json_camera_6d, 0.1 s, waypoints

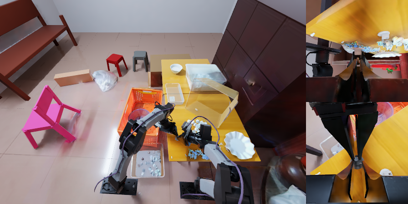R 177 242 828, -74 -8 67, 58 -59 57, 15. L 154 225 828, 42 75 51, 54 -66 52, 6. Camera 1371, -1 -63 -78
{"right": {"position": [0.177, 0.242, 0.828], "rotation": [-0.344, -0.805, -0.484, 0.575, -0.588, 0.569], "gripper": 0.015}, "left": {"position": [0.154, 0.225, 0.828], "rotation": [-0.729, -0.057, 0.682, 0.538, -0.664, 0.519], "gripper": 0.006}}

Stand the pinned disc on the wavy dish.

{"right": {"position": [0.176, 0.242, 0.828], "rotation": [-0.340, -0.807, -0.484, 0.572, -0.585, 0.574], "gripper": 0.000}, "left": {"position": [0.151, 0.228, 0.832], "rotation": [-0.722, -0.058, 0.690, 0.544, -0.665, 0.512], "gripper": 0.000}}
